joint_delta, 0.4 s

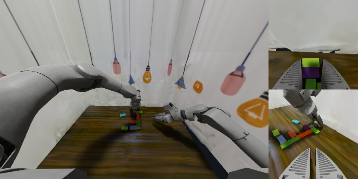R joints -79 -49 3 -128 29 -54 35, 363 -149 69, 51 57 -64, 75 -66 0, 15. L joints -27 9 131 -77 -156 -1 44, 547 13 21, 56 1 -83, 3 -100 1, 66. Base. Camera -122 25 585, 89 0 -45, 0 -100 1

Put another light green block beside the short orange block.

R500500500500500500500501 L500501500502502500502502 B500500500
